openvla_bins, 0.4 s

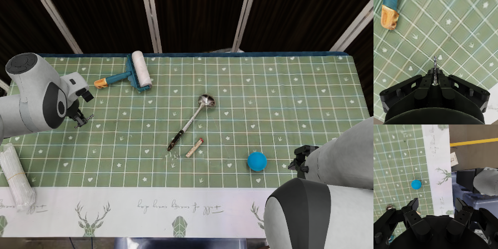R 232 139 533, 2 39 92, -12 92 -38, 85. L -363 -17 854, 2 37 93, 64 71 -29, 7. Camera 853, -2 -37 -93

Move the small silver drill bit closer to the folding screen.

128 128 128 128 128 128 255 167 121 131 128 128 128 0
